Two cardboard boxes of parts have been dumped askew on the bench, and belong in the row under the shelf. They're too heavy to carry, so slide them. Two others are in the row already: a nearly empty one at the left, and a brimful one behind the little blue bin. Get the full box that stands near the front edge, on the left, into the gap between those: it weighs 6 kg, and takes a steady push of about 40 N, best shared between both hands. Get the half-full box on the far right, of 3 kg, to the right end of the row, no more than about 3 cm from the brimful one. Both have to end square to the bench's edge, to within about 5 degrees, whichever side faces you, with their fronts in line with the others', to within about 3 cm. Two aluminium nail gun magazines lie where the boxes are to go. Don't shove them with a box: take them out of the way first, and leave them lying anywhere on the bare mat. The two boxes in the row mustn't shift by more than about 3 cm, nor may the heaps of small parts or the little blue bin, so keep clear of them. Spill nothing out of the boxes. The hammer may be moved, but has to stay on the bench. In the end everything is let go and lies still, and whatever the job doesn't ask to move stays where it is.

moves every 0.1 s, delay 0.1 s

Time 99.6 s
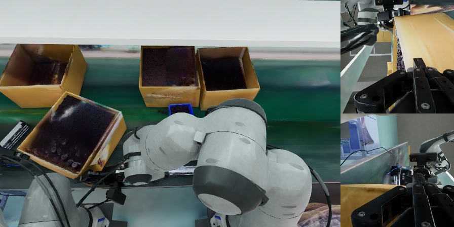C560 R415695285402516487483402508000e533580279 L364693308599510494490599500000e353603254

R515496539502508500500e512497509 L507499521501496500500
R500500500500500500500 L500500500500500500500
R500500500500500500500 L500500500
R503500501 L496500498
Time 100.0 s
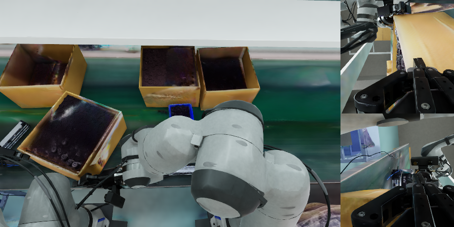C560 R415695286402516488483402508000e532580279 L364693309599511494489599500000e353603254

R500500490 L496500498
L497500498
R500499502
hold
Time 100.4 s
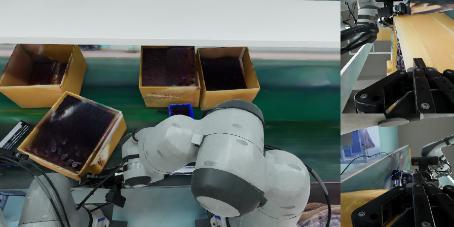C560 R414695284402516486483402508000e532580279 L363693308599511494489599500000e353603253

hold
hold
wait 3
R492500502500502500500 L499506499500503500500
R481501504499504500500 L498512498500506499500
